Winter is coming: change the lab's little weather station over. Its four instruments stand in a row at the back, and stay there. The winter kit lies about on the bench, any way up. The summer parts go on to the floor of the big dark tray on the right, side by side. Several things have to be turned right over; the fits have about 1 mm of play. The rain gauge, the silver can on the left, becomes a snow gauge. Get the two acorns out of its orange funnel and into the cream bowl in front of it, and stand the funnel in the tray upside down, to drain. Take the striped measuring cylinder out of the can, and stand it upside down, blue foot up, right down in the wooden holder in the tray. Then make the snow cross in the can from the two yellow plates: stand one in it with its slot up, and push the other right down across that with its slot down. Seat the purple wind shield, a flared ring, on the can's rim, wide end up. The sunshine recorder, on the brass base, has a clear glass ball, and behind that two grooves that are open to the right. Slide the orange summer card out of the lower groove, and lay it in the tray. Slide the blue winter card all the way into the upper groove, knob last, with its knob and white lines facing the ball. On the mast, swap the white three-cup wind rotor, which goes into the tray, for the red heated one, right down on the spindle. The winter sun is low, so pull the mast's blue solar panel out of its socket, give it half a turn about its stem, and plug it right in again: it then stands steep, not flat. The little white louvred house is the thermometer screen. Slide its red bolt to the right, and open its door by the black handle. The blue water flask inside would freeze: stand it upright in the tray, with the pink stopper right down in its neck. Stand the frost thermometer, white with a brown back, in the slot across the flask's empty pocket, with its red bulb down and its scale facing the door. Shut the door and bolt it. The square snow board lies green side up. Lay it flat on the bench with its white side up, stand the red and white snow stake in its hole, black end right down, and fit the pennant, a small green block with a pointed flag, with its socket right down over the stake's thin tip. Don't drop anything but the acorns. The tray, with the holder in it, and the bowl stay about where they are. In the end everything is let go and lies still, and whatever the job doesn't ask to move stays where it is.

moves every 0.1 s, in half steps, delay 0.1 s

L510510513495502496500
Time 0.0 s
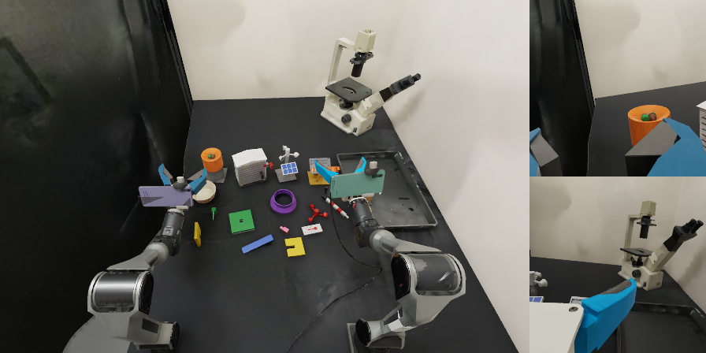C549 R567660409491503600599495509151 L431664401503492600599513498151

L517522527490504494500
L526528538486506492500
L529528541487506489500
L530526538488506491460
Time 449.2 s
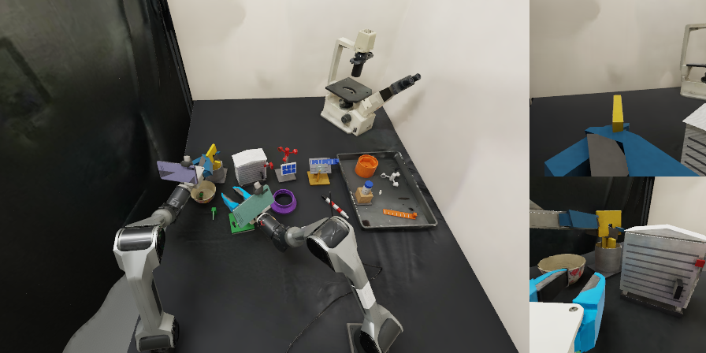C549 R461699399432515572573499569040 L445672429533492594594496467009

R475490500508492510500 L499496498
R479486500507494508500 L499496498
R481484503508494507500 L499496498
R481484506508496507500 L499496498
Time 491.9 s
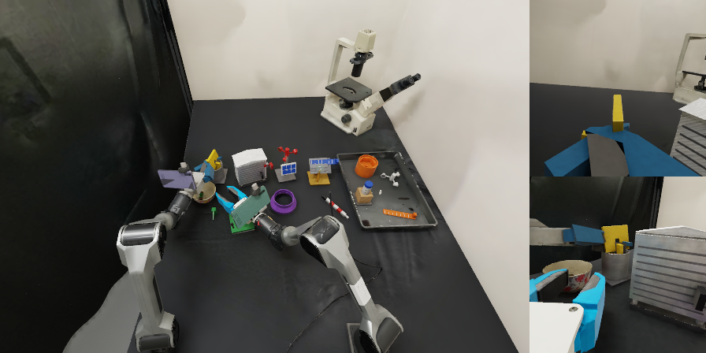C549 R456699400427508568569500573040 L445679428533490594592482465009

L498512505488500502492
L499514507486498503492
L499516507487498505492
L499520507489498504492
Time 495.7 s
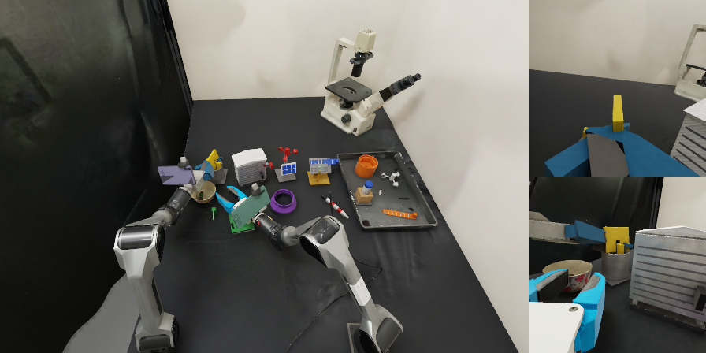C549 R456699400427508568569500573040 L445679429533498594592477468009

L501442493513502490492
L502444495514502492492
L500446496513500495492
L500446496513500495492
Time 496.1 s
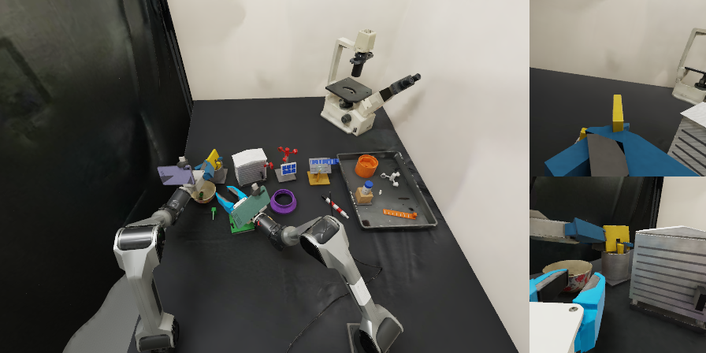C549 R456699400427508568569500573040 L445679429533498594591475468009

L500446496513500495492
L500448496513500495492
L500450496513500495492
L500450496513500495492
L500448496513500495492
L500448496513500495492
L500448496513500495492
L500448496514500497492
L500448496514500497492
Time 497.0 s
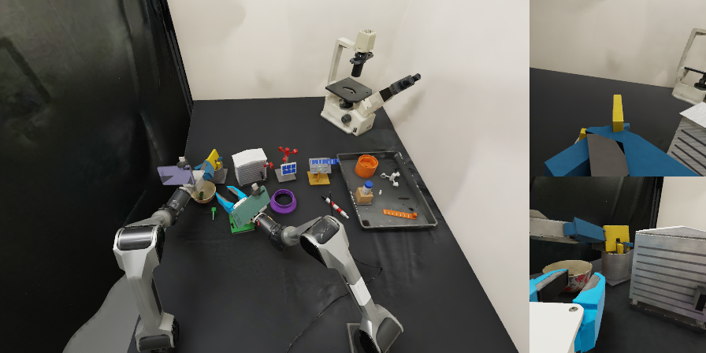C549 R456699400427508568569500573040 L445678429533498594591475467009

L501454497513500495492
L499458498511500496492
L499460498511500496492
L499462498511500496492
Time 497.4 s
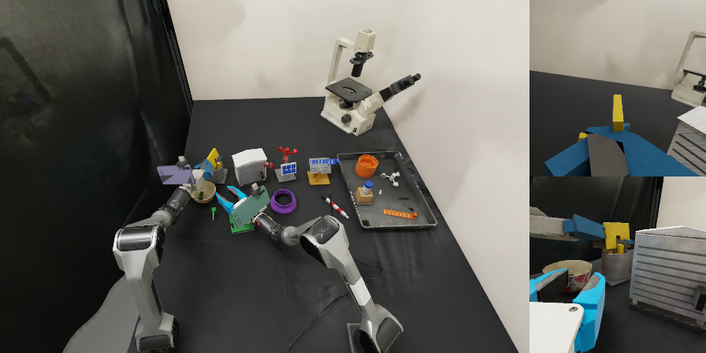C549 R456699400427508568569500573040 L445677428533497594591475467009

L499462498510500497492
L499462498510500497492
L499462498510500497492
L499462498510500497492
L499462498510500497492
L499466498510500497492
L499474498508500498492
L497484499
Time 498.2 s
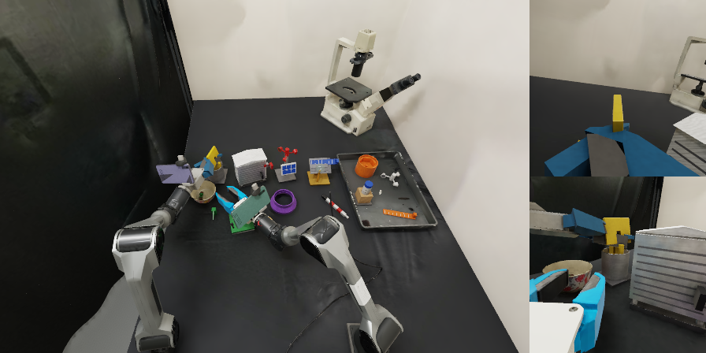C549 R456699400427508568569500573040 L445674428533494594591475466009

L498490501
L498494501
L498494501
L497494502
L498492501
L498494501
L498494501
L498494501
L498494501
L498494501
L498494501
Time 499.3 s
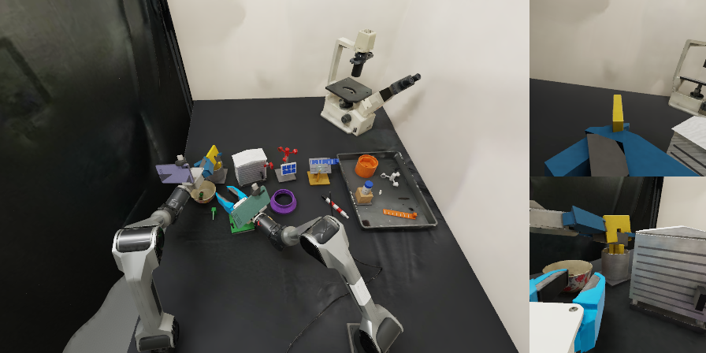C549 R456699400427508568569500573040 L445673428533493594591475466009

L498496501
hold
hold
L499498503
L497500504499498503492
L497500504
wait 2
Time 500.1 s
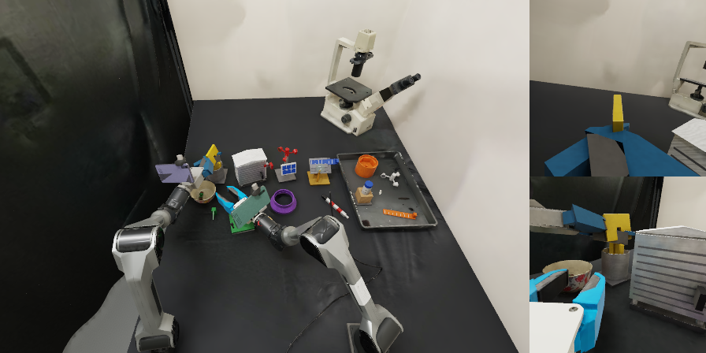C549 R456699400427508568569500573040 L445672428533492594591475466009

hold
L501506502
L503508501
L503508501
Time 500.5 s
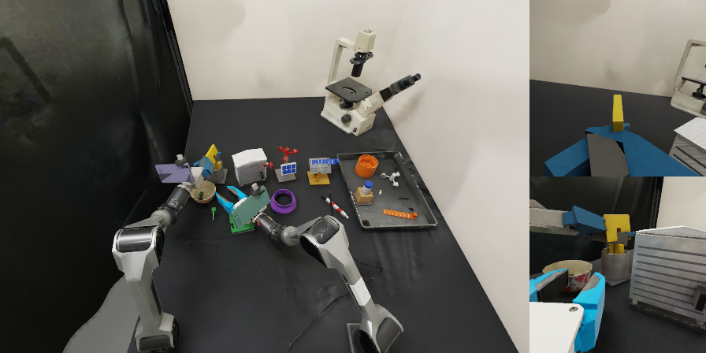C549 R456699400427508568569500573040 L445673429532493594591475467009

L502512499
L502516499
L502520499
L502522499
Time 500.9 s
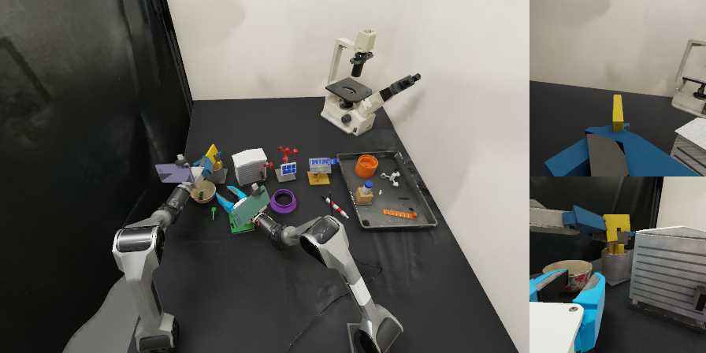C549 R456699400427508568569500573040 L445672429532492594591476467009

L504526500
L503530498
L503532498
L503532498
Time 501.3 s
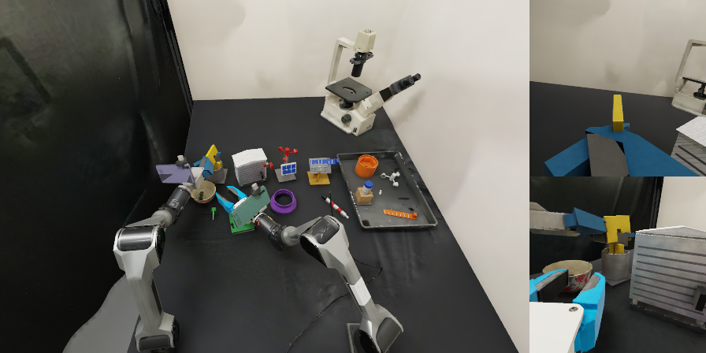C549 R456699400427508568569500573040 L445673429532492594591477467009

L503532498
L503532498
L503530498
L503530496
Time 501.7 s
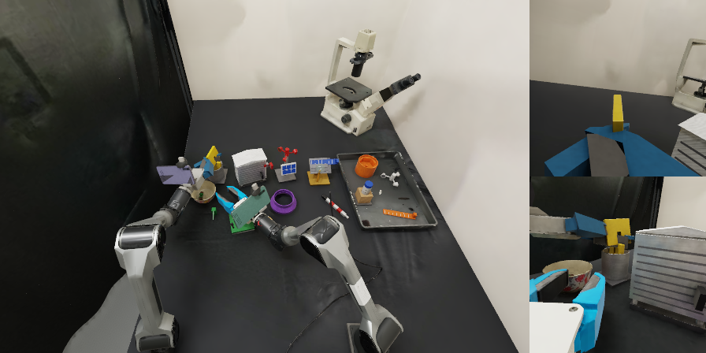C549 R456699400427508568569500573040 L445675429532492594591477467009

L503530496
L504526495
L503524496
L502522495
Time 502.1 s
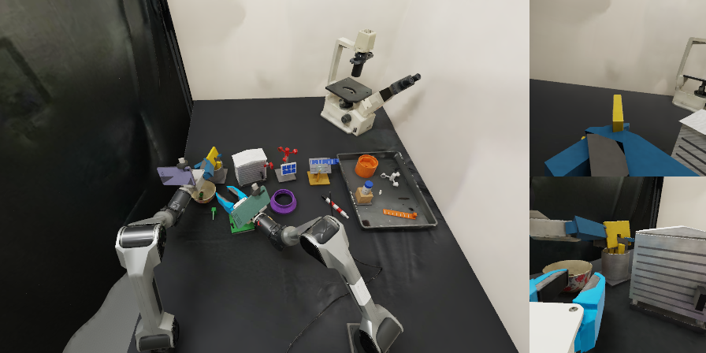C549 R456699400427508568569500573040 L445676429532492594591477467009

L501522493
L501524493
L500522491
L497522490
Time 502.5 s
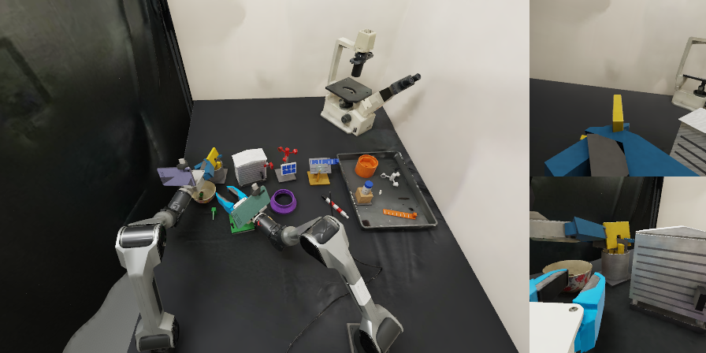C549 R456699400427508568569500573040 L445677429532492594591477467009

L497522490
L496518493
L495516496
L496516497496500500492
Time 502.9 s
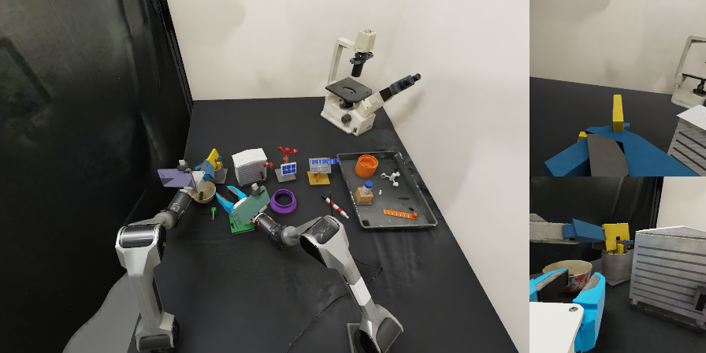C549 R456699400427508568569500573040 L445678428533492594591476467009

L498518501491500500492
L499520503489500501492
L500518504488500502492
L504514503490502503492
L505518502492502502492
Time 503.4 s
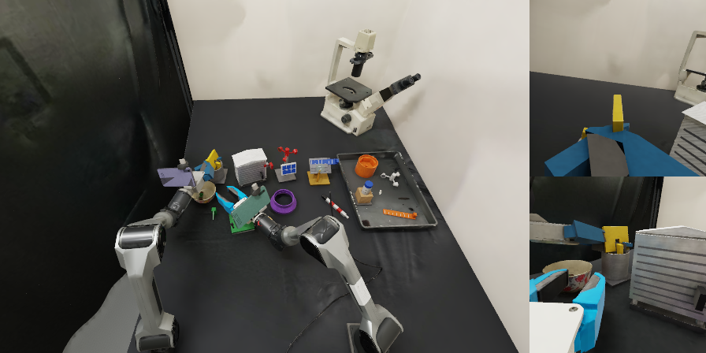C549 R456699400427508568569500573040 L444679428532496595592476468009

L505520502492502502492
L505524502491502500492
L505526502491502500492
L507528501491502500492
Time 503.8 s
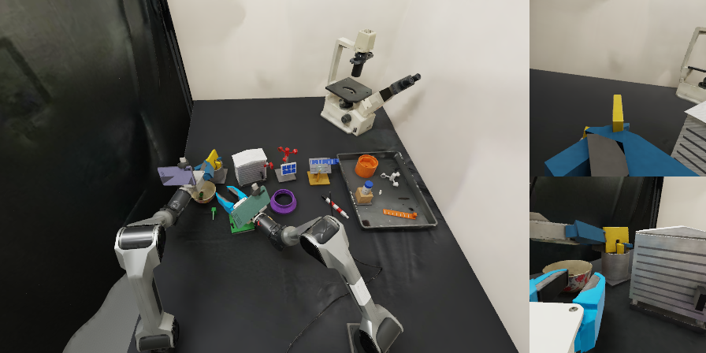C549 R456699400427508568569500573040 L444680429531498595592476469009

L508528498494502501492
L508526498494502501492
L507526496494502501492
L505526497494502501492
L505526497494502501492
L505526497494502501492
L507526496494502501492
L508526498494502501492
L505526497494502501492
L505524497494502501492
L505524497494502501492
L505526497494502501492
L505524497494502501492
L505516497
L503508498497502499492
L503502501500500500492
L503494501
L502486499
L500478500501500497492
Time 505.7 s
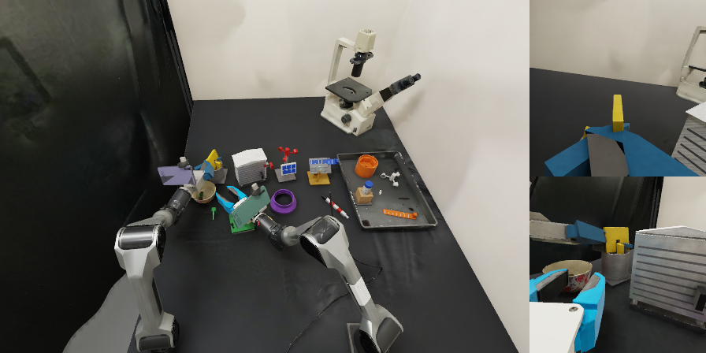C549 R456699400427508568569500573040 L444680429531499595592476469009

L503472498
L504468495504502495492
L506468494503502494492
L506468494503502494492
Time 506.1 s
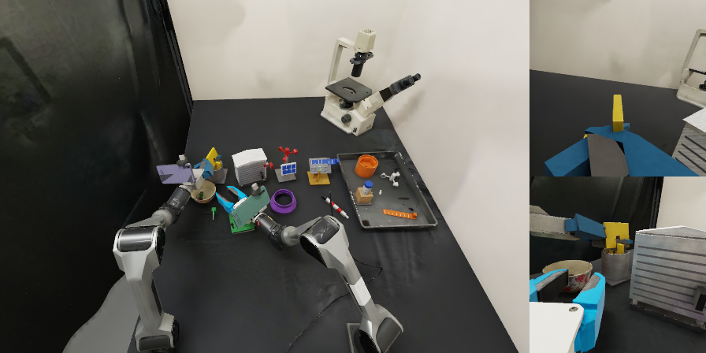C549 R456699400427508568569500573040 L444677429531498595592475470009

L506470494503502494492
L506472494503502494492
L505482497
L505488497
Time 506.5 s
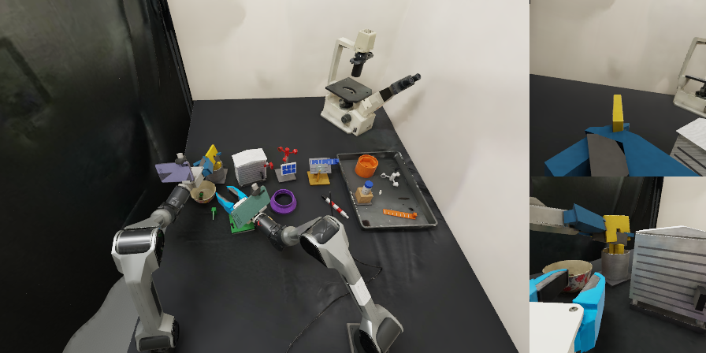C549 R456699400427508568569500573040 L444673429531496595591474469009

L503492498
L503492498
L503492498
L503492498
L503492498
L503492498
L503494498
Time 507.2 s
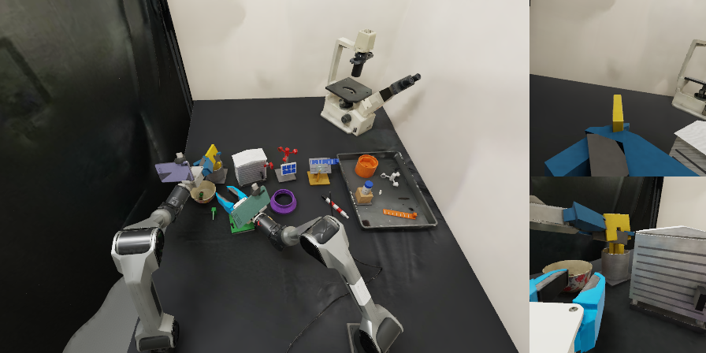C549 R456699400427508568569500573040 L444672429531495595591472469009

L503496498
L503498498
L502498499
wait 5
L500498500506502506492
L500498500510502513492
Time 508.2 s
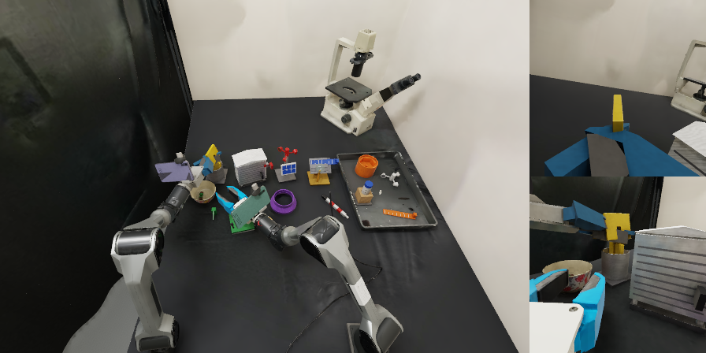C549 R456699400427508568569500573040 L445672429531495595591472469009

L497500502513500520492
L491506505514498524492
L490512506514498524492
L487514505513498523492
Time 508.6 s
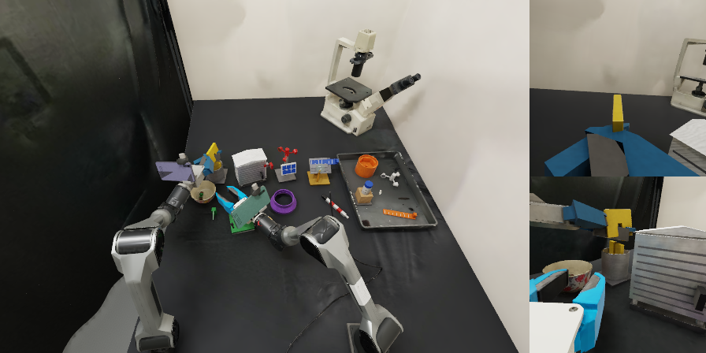C549 R456699400427508568569500573040 L446670428533492594592482466009

L487512505511498519492
L490512506507498517492
L491514505504498511492
L493518504502500508492
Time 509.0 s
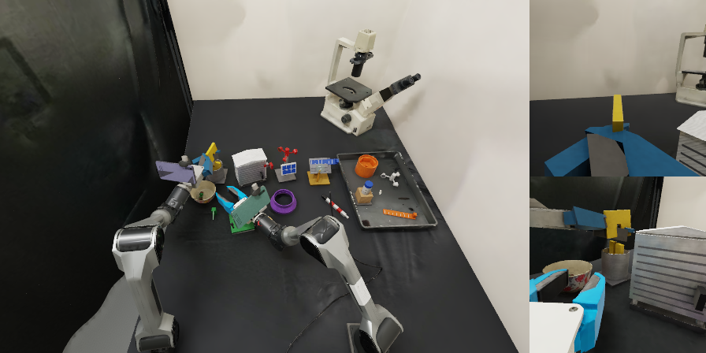C549 R456699400427508568569500573040 L445670428534489593593494465009

L493518504
L490516503
L490512503
L491510505
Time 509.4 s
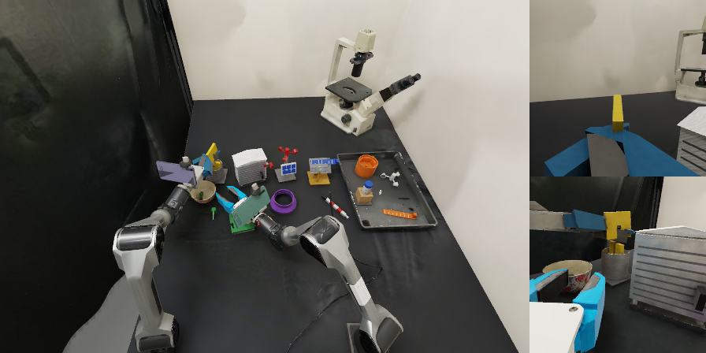C549 R456699400427508568569500573040 L446671428535489593593496464009

L491512505
L491512505
L490512503
L490512503
L492512502
L493512504
L493512504
L490512503
L493512504
L493512504
L492512502
L492512502
L493512504
L493512504
L493512504
L492512502
L492512502
L493512504
